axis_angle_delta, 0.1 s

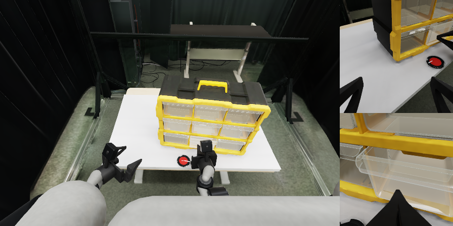R 478 -71 58, 96 13 -26, 13 -99 -1, 0. L 394 203 134, 75 -61 -26, -63 -77 0, 84. Camera 64 58 704, 70 0 -72, 0 -100 0

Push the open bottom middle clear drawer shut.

right position: 0.8 -0.6 -0.1; rotation: -0.40 0.57 -0.72 0.9
left position: 0.0 0.0 0.0; rotation: 0.05 0.26 0.96 0.1; gripper: 8.5
